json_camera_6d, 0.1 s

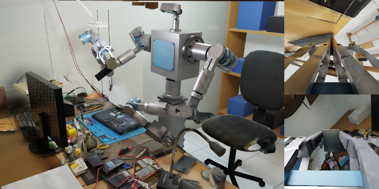R -186 -191 1473, 39 60 -69, -78 61 9, 51. L 209 297 1355, 79 61 -8, 48 -53 70, 0. Camera 773, 0 -94 -34
{"right": {"position": [-0.186, -0.191, 1.473], "rotation": [-0.481, -0.508, -0.714, -0.785, 0.613, 0.092], "gripper": 0.051}, "left": {"position": [0.209, 0.297, 1.355], "rotation": [-0.383, 0.588, 0.712, 0.480, -0.532, 0.698], "gripper": 0.000}}

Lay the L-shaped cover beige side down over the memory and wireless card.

{"right": {"position": [-0.186, -0.191, 1.473], "rotation": [-0.481, -0.509, -0.714, -0.785, 0.613, 0.092], "gripper": 0.009}, "left": {"position": [0.220, 0.300, 1.349], "rotation": [-0.327, 0.634, 0.701, 0.542, -0.482, 0.689], "gripper": 0.000}}
